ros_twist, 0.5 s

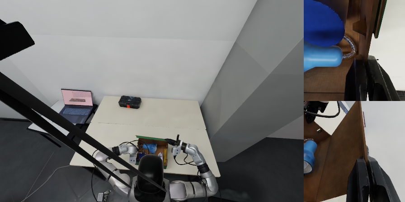R 274 -97 279, 39 90 -20, 53 -4 85, 2. L 269 124 91, 35 -3 -94, 8 100 0, 2. Camera -79 -15 1034, 69 4 -72, 5 -100 0

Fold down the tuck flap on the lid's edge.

right_twist: {linear: {x: -0.009, y: 0.001, z: -0.013}, angular: {x: -0.06, y: -0.69, z: -0.03}}
right_gripper: {position: 0.000}
left_twist: {linear: {x: 0.000, y: 0.000, z: 0.000}, angular: {x: 0.00, y: 0.00, z: 0.00}}
left_gripper: {position: 0.000}
